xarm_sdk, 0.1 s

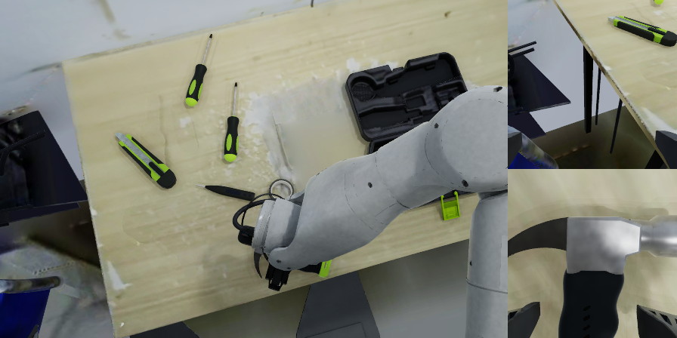R 272 -75 22, 0 -1 -100, 86 -51 0, 57. L 251 397 151, 74 -33 -58, -39 -92 2, 80. Camera 162 16 962, 30 -8 -95, -25 -97 0
right.set_servo_cartesian([272.0, -75.1, 21.7, 179.9, 0.3, 59.4])
right.set_gripper_position(612)
left.set_servo_cartesian([251.4, 397.1, 151.5, 177.8, -54.3, -21.2])
left.set_gripper_position(850)

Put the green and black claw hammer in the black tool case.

right.set_servo_cartesian([272.1, -75.4, 21.1, 179.9, 0.3, 59.3])
right.set_gripper_position(576)
